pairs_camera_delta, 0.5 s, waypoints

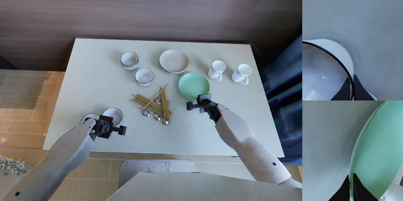R 285 -9 892, -12 -29 95, -11 -94 -31, 4. L -220 140 793, 3 18 98, -18 97 -17, 5. Base. Head 0 67. Camera 841, 1 -39 -92

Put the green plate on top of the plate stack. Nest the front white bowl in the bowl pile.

R: position x=-8 y=-3 z=-53 rotation rx=-1.9 ry=+0.1 rz=-0.5 grip=-4 | L: position x=+15 y=-62 z=-30 rotation rx=-0.2 ry=-0.4 rz=-0.8 grip=-5 | base forward=+0 left=+0 turn_left=+0.0 | head pan=+0.0 tilt=+0.1
